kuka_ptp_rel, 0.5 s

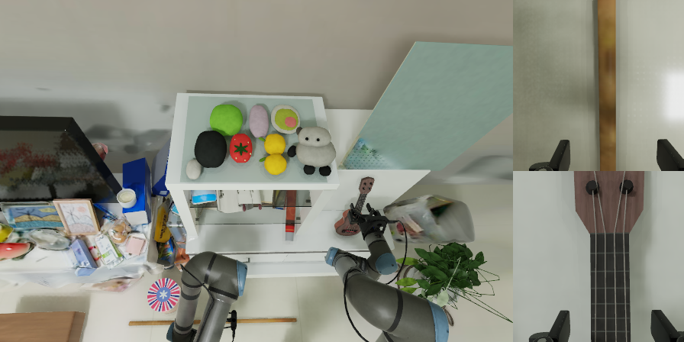R joints -112 -125 -115 38 111 -9, 641 -581 609, 95 -1 -32, -1 -100 2, 71. L joints -109 -174 -134 39 92 72, 220 61 65, 0 0 -100, -100 2 0, 75. Camera 149 -2 1774, 50 -9 -86, -4 -100 8

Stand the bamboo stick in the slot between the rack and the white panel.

R: GRIP(70.0)
L: PTP_REL {A1 0.57, A2 -3.34, A3 3.23, A4 -0.05, A5 -0.28, A6 0.52}
L: GRIP(48.9)
